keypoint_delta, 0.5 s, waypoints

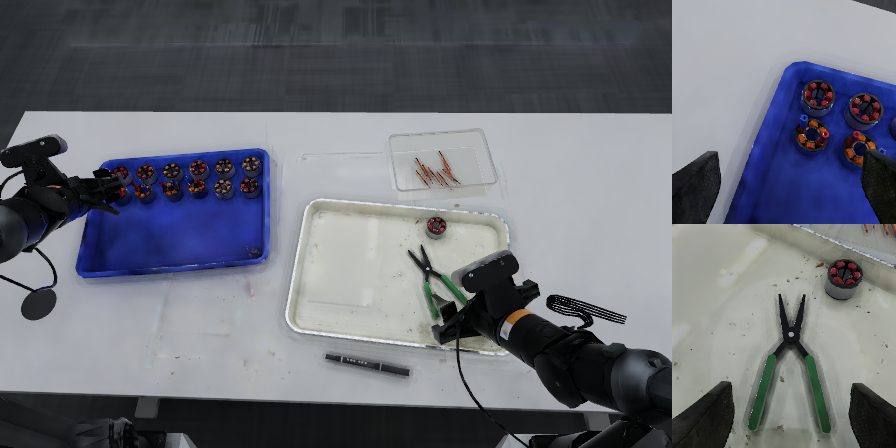R 168 642 236, -30 70 64, 90 0 43, 67. L -446 602 406, -27 72 63, 92 1 39, 80. Camera 718, -3 87 49, 100 3 0

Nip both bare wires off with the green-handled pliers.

done
